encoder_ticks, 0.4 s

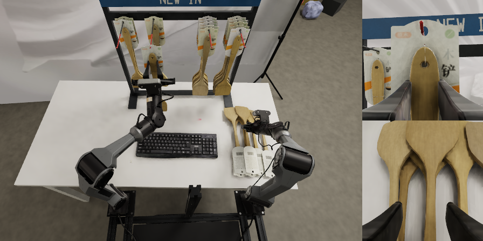R joints -29 96 -47 49 27 -58, 363 -348 93, 53 18 -83, 2 -98 -20, 44. L joints -41 90 -70 -49 -56 53, 429 130 473, 93 5 37, 7 -100 -2, 27. Camera -146 24 1016, 51 0 -86, 0 -100 0
1714,3140,1519,2603,2357,1390,44,1585,3072,1256,1486,1410,2655,27

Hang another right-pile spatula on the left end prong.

1723,3207,1536,2784,2305,1205,43,1593,3083,1250,1490,1404,2647,0
